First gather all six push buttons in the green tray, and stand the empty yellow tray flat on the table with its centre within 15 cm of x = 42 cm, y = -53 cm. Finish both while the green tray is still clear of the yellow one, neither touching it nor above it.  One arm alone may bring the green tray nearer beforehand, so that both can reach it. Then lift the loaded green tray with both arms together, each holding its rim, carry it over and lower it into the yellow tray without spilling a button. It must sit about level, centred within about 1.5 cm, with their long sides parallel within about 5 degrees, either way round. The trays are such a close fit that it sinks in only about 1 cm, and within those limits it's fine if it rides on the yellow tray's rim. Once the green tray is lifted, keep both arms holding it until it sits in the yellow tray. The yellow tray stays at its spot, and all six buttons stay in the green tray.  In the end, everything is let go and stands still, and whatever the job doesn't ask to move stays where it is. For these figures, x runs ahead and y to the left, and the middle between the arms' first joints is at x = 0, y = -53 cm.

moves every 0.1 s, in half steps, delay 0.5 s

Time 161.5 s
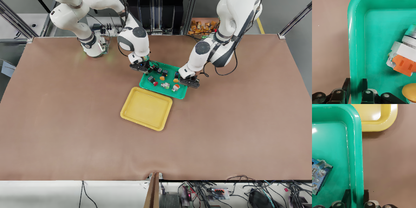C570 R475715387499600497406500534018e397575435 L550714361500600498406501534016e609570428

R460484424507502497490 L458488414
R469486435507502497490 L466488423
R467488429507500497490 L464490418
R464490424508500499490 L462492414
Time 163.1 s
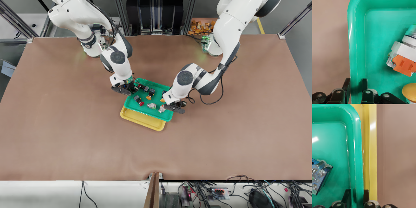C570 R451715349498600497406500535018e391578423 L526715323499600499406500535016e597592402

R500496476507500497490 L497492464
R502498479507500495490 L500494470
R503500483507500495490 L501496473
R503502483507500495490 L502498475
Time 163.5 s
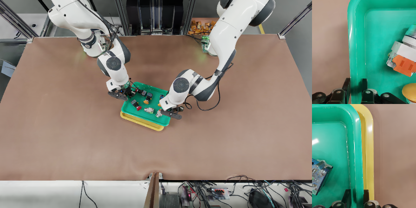C570 R447717342498600497406499535018e391579420 L522716316499600499406500534016e594598397

R506502484507500495490 L504494474
R506498484507500495490 L505490476
R509494485506500493490 L507484477
R510490487506500493490 L508480479
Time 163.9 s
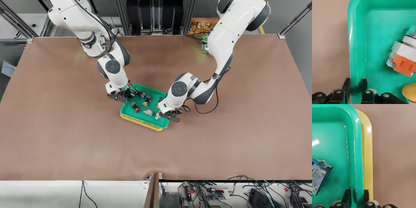C570 R445718340498600497406499535018e391581418 L520718313499600499406500535016e592602395

R510488489506500493490 L509478481
R510488489506500493490 L509478481
R509488491506500493490 L508480483
R508490492507498495490 L508484488
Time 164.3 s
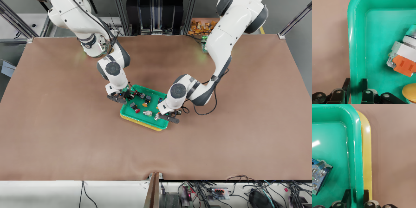C570 R445720339497600498407498536018e392582417 L519721312499600500406499535016e591604394

R507492495507498495490 L506486489
R507492495507498495490 L506486489
R507492495507498495490 L506486489
R507492495507498495490 L506486489
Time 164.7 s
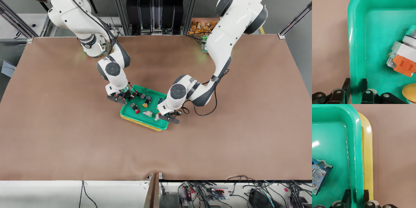C570 R445720338498600498407499536018e392582417 L519720311500600500406500535016e591605394

R507492495507498495490 L506486489
R505492496507500495490 L504488489
R504494498 L503492492
L502498495
R502500505
R501500506
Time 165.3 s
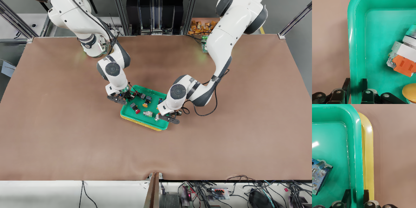C570 R445720338498600498407499536018e392582416 L520719311501600500406501535016e591605394

R501500506
R501500506
R501498506
R500498504
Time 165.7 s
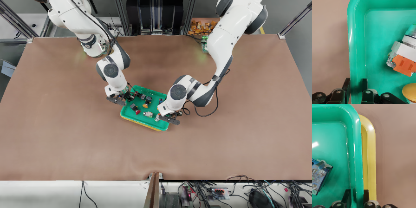C570 R446719337500600499407500536018e391582416 L520718310501600500407501536016e591605394

R500498504
R498498505
R498498505
R497498503
R497500503
R495500504
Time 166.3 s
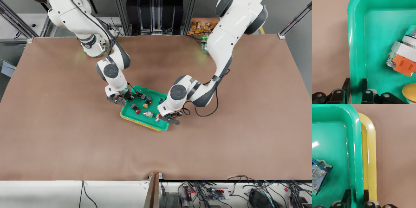C570 R446719337500600500407500536018e391582416 L520718309501600500407501536016e591605394

R488504507 L489506505
R483510510 L483510505
R475516513 L475516509
R470518516 L469520509
R467520515 L466520508
R469520514 L468518507
R473522512 L471518504
R476526511 L476520504
R480526509 L479520503
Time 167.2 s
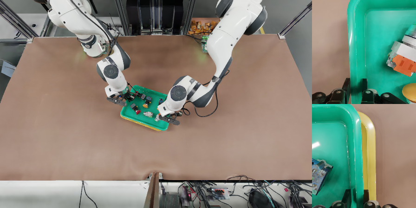C570 R445720337500600501407500536018e391582415 L520720310500600501407500536016e591606394

R484528507 L483520501
R485526505 L485518500
R486520504 L487512499
R486518504 L487510499
